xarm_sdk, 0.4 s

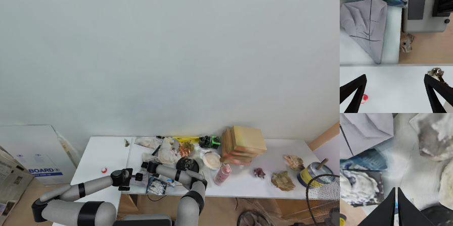R 392 -13 79, 10 0 -99, 94 -32 10, 4. L 295 174 162, -3 -1 -100, -100 1 3, 89. Camera -54 -70 1204, 69 -4 -72, -3 -100 3
right.set_servo_cartesian([391.8, -12.9, 79.0, 174.3, -1.7, 71.5])
right.set_gripper_position(33)
left.set_servo_cartesian([295.0, 173.9, 162.3, 178.4, -0.3, -90.4])
left.set_gripper_position(842)

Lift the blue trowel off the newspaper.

right.set_servo_cartesian([400.8, -7.5, 70.1, 174.0, -2.0, 70.7])
right.set_gripper_position(31)
